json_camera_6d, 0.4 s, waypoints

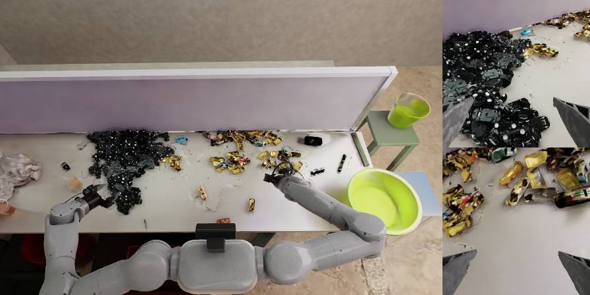R 262 161 1319, -17 -3 98, 94 30 17, 82. L -517 201 1229, 38 -31 87, 89 39 -25, 83. Camera 1333, -1 -52 -85
{"right": {"position": [0.262, 0.161, 1.319], "rotation": [0.301, -0.953, 0.022, 0.938, 0.301, 0.172], "gripper": 0.082}, "left": {"position": [-0.517, 0.201, 1.229], "rotation": [0.263, -0.866, -0.425, 0.887, 0.390, -0.247], "gripper": 0.083}}

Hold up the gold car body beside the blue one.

{"right": {"position": [0.176, 0.245, 1.333], "rotation": [0.249, -0.884, 0.395, 0.967, 0.249, -0.051], "gripper": 0.082}, "left": {"position": [-0.517, 0.201, 1.229], "rotation": [0.263, -0.866, -0.425, 0.887, 0.390, -0.247], "gripper": 0.083}}
